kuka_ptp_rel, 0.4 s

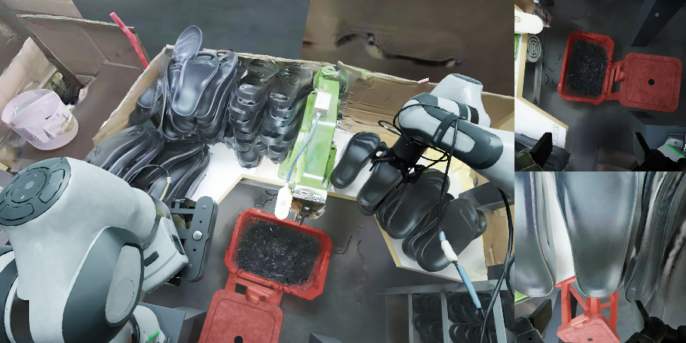R joints -16 34 18 -96 -1 107 32, 574 -320 124, -36 15 -92, -51 -86 6, 89. L joints 30 -77 -36 -151 -47 79 99, 235 163 361, 4 -19 -98, -100 -3 -4, 89. Camera 175 19 923, 40 7 -91, 18 -98 0

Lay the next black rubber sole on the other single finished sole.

R: PTP_REL {A1 0.81, A2 -13.44, A3 1.47, A4 -12.53, A5 -2.04, A6 12.20, A7 0.18}
R: GRIP(89.2)
L: GRIP(88.7)
